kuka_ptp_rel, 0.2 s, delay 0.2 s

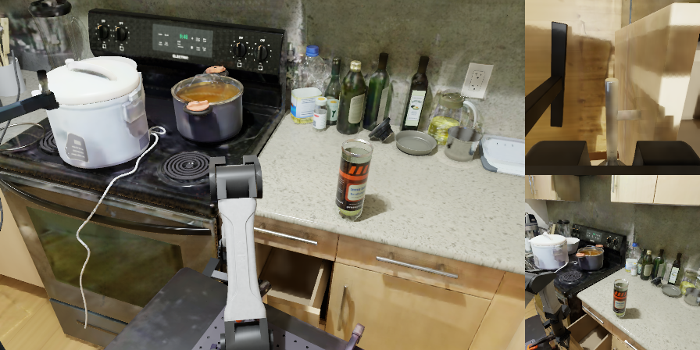R joints 35 142 58 -2 3 -65, 280 139 266, 8 0 -100, 98 17 7, 9. Camera -316 -201 1189, 71 40 -58, 49 -87 0

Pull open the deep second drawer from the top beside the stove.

PTP_REL {A1 -0.72, A2 -1.48, A3 2.55, A4 -5.04, A5 -0.40, A6 0.00}
GRIP(20.0)
